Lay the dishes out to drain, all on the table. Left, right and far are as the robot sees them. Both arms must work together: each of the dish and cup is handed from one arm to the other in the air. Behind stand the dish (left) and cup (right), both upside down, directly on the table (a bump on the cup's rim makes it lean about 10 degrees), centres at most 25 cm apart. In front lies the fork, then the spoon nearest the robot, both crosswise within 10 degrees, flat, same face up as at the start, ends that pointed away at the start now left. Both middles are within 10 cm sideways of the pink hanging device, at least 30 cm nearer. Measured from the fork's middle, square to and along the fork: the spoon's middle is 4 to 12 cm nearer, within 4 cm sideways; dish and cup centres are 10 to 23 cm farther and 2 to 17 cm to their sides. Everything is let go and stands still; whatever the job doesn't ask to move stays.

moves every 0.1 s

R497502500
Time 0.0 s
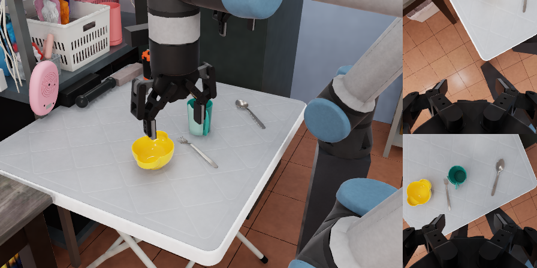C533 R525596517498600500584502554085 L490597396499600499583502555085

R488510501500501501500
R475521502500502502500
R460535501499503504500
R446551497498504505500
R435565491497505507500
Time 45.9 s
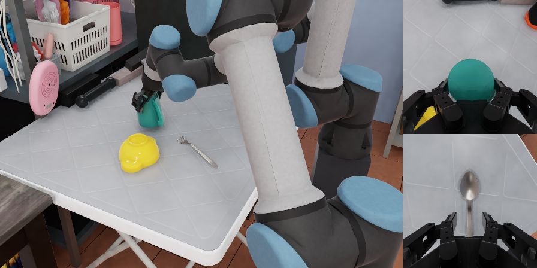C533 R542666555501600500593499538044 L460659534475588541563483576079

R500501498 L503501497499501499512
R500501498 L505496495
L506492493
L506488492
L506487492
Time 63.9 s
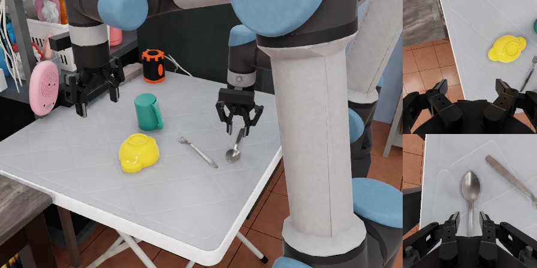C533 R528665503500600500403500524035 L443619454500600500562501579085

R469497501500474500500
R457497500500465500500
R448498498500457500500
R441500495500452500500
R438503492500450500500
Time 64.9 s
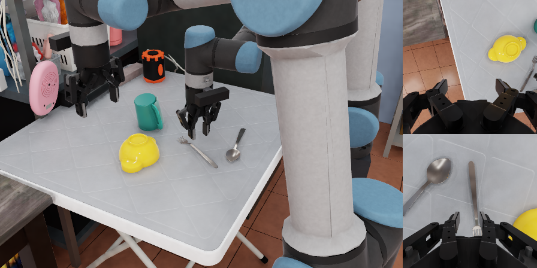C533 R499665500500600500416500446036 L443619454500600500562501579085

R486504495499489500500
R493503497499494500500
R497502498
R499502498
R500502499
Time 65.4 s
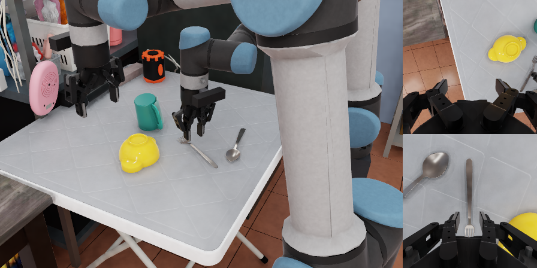C533 R496666500499600500420499440036 L443619454500600500562501579085

R500502499
R500502499
R500502499
R500502499
R501502499
R501502499
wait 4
R500506500
R501512500
R501518500
R501521500
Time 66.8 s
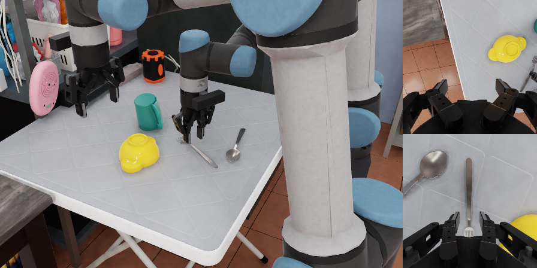C533 R496668499499600499420499440036 L443619454500600500562501579085

R501522500
R501519500
R501516500
R501513500
R501510500
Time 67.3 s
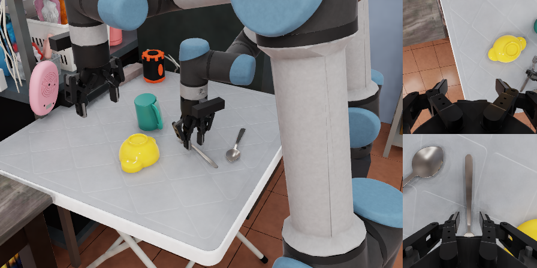C533 R496674499499600499420499440036 L443619454500600500562501579085

R501507500
R501505500500500499464
R502503500500500499464
R502502500500500499464
hold
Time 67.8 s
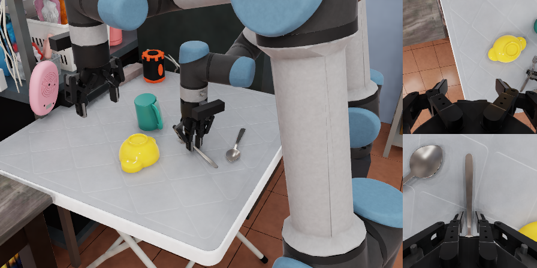C533 R496675499500600499420500440015 L443619454500600500562501579085

R501501500501500500478
R501500500501500500492
R501500500500500500492
R501500500500500500492
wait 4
R501495500
R501488500
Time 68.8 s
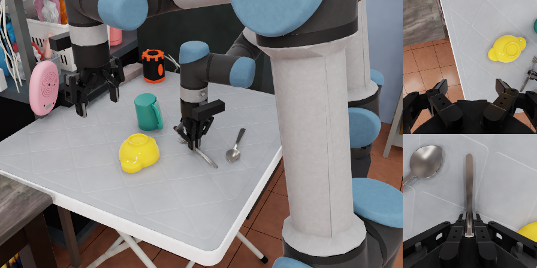C533 R496675499500600500420500440008 L443619454500600500562501579085

R501483500
R500478501
R498475501
R498473501
R498479501
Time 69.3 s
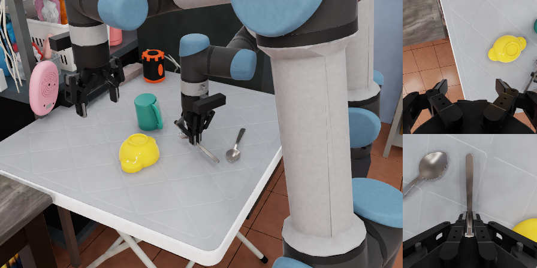C533 R497669499501600499420500440008 L443619454500600500562501579085

R498484501
R497490501
R497493501
R497495501
R497496501
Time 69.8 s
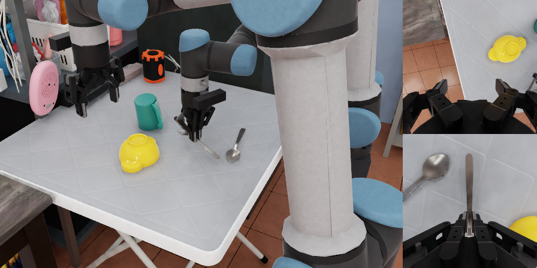C533 R497667499501600499420500440008 L443619454500600500562501579085

R497497501
R497497501
R498497501
R498497501
R498498501
R498498501
R498498501
R499498501
R499498501
R499498501
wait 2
R500499501500492500492
R501500502500484500492
R503500502500476500492
R503501503500471500492
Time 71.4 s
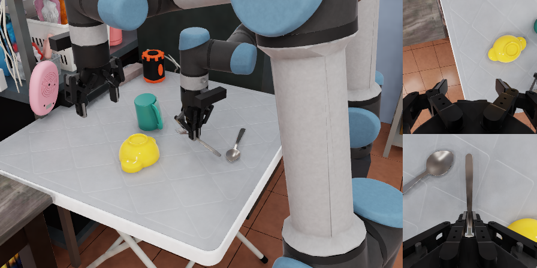C533 R497666500500600500427500431008 L443619454500600500562501579085

R504501502500468500492
R505502502500467500492
R506502502500467500492
R506502502500466500492
R506502502500466500492
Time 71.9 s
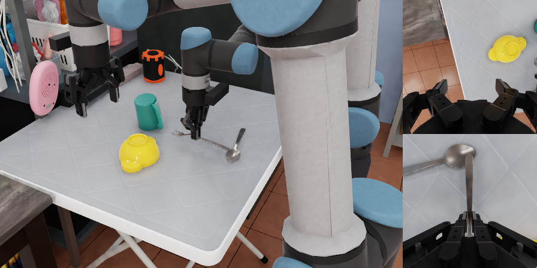C533 R498666500500600500455500411008 L443619454500600500562501579085

R506502502500466500492
R506502502500466500492
R506502502500466500492
R506502502500466500492
R506502502500466500492
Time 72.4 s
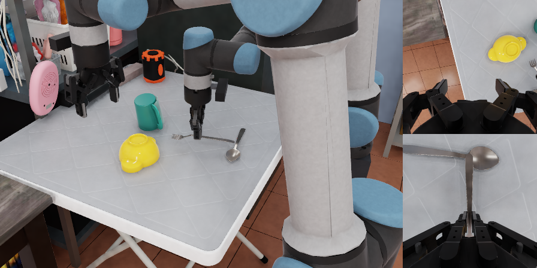C533 R499666501500600500489500401008 L443619454500600500562501579085

R506503502500466500492
R506503502500466500492
R506503502500466500492
R506502502500466500492
R506502502500466500492
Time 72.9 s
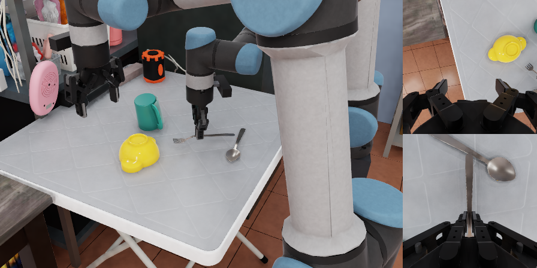C533 R500667502500600500524500403008 L443619454500600500562501579085

R506502502500466500492
R506502502500466499492
R506502502500466499492
R506502502500466499492
R507503502500466500492
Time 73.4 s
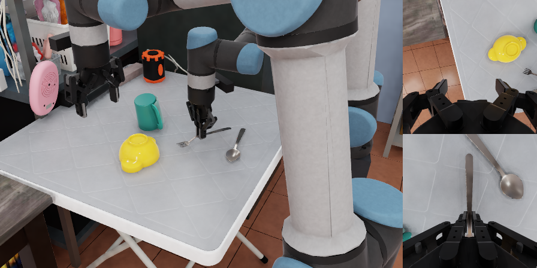C533 R501667503500600500554500416008 L443619454500600500562501579085

R507503502500466500492
R507503502500466500492
R506503502500466500492
R506503502500466500492
R506503502500466500492
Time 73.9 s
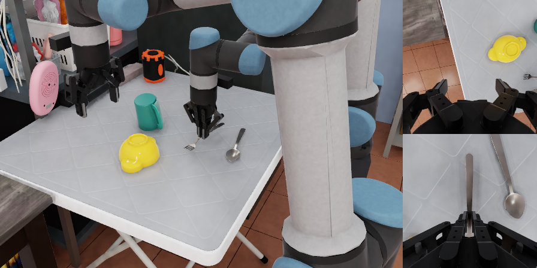C533 R503667504500600500582500443008 L443619454500600500562501579085

R506503502500466500492
R506509502500472500492
R507514502500477500492
R507519502500483499492
R507521502500487499492
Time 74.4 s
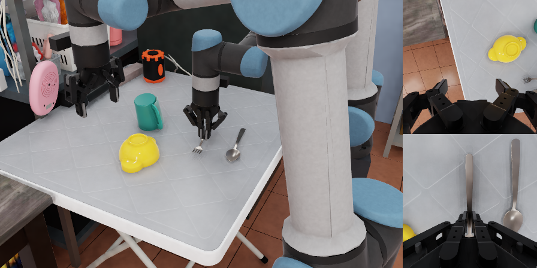C533 R504670504500600500595500468008 L443619454500600500562501579085

R506519501500491499492
R505517500500495499492
R504514500
R503511500
R503508499500499499528
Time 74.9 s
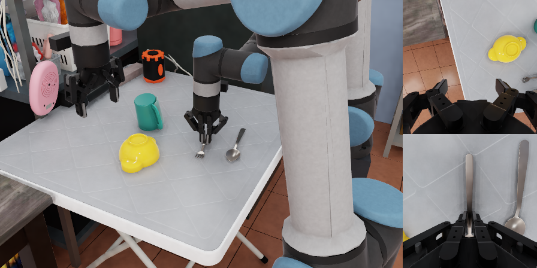C533 R505673505500600500596500473008 L443619454500600500562501579085

R503506499500499499528
R503504499500500499528
R503503499500500499528
R503497499500500499540
R503491499500500499540
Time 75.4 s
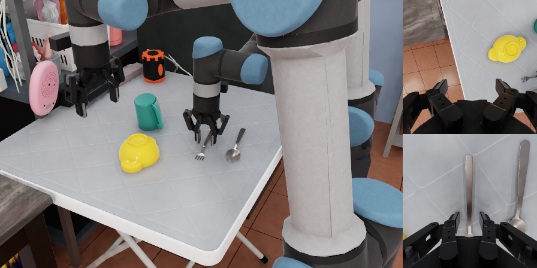C533 R505674505500600500596500473036 L443619454500600500562501579085

R503485499500500500540
R502481499500500500540
R501478499500500500536
R501477500500500500521
R500476500500500500509
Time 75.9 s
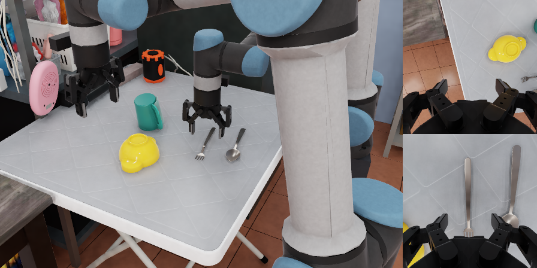C533 R505668505500600500596500473079 L443619454500600500562501579085

R500476500500500500509
R500480500
R500480500
R500480500
R500479500
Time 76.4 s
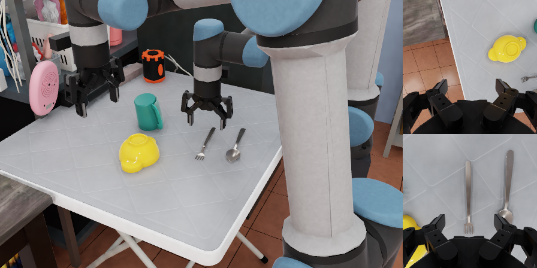C533 R505662505500600500596500473085 L443619454500600500562501579085

R500477500
R500476500
R500477500
R501482500
R501488500
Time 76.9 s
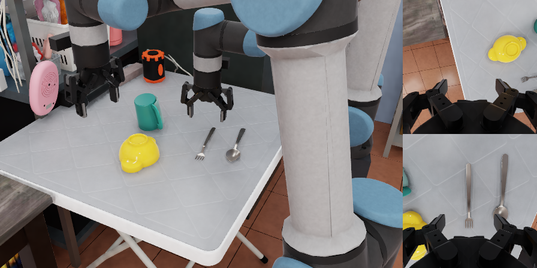C533 R505655505500600500596500473085 L443619454500600500562501579085

R501494500
R500497500
hold
hold
hold
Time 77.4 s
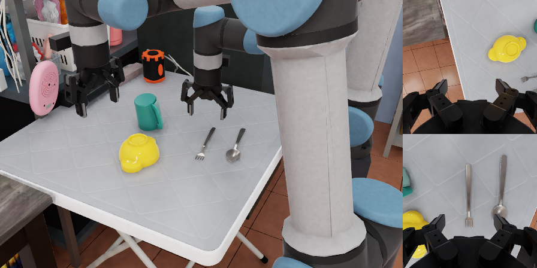C533 R505654505500600500596500473085 L443619454500600500562501579085

hold
hold
hold
hold
hold
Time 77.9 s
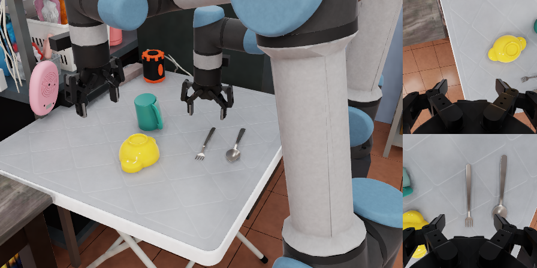C533 R505653505500600500596500473085 L443619454500600500562501579085

hold
hold
hold
hold
hold
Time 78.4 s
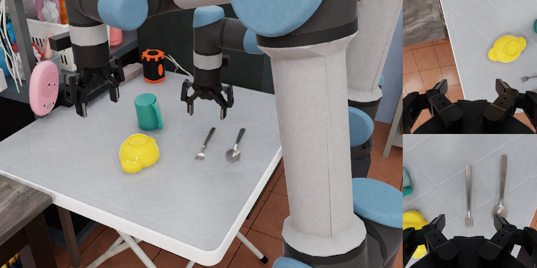C533 R505653505500600500596500473085 L443619454500600500562501579085

done
